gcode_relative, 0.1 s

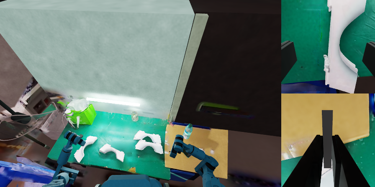R 379 -329 118, 0 -1 -100, -89 45 0, 9. L 480 513 151, 24 9 -97, -40 -90 -18, 72. Camera -45 -48 1334, 69 0 -72, -2 -100 -1

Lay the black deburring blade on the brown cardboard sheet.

T1 G91 G1 X-4.9 Y-26.4 Z-2.0 A0.0 B0.0 C0.0 S0.0
